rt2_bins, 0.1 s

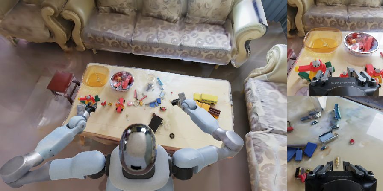R 574 -273 57, 55 22 -81, 38 -93 0, 24. L 471 349 217, 79 -7 -61, -9 -100 -1, 38. Camera -114 -12 1373, 49 -1 -87, 0 -100 1

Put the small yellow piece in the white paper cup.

0 128 128 128 128 128 128 196 128 128 128 128 128 128 160
